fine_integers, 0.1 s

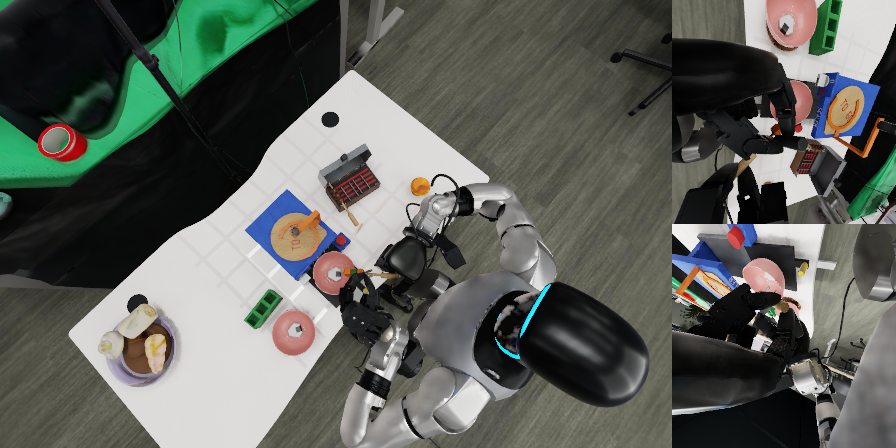R 178 -1 171, 13 34 -93, -40 88 27, 11, tips -8 78 126, 2 99 123, -44 51 62. L 237 47 183, 50 -86 -10, -74 -49 47, 14, tips -14 -77 124, -12 -99 123, -52 -48 59. Camera 248 129 950, 15 -19 -97, -80 -61 0
17803,-136,17083,-5706,28501,4683,1084,-788,7797,12560,197,9886,12346,-4372,5052,6211,23657,4656,18312,17573,-4964,11861,1381,-1386,-7675,12425,-1170,-9916,12305,-5167,-4754,5855

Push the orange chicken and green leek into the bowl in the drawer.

17783,-136,17086,-5714,28496,4684,0,-788,7789,12563,194,9897,12350,-4372,5052,6210,24926,5416,17464,17594,-5005,11858,0,-1385,-7679,12423,-1181,-9950,12315,-5167,-4754,5854
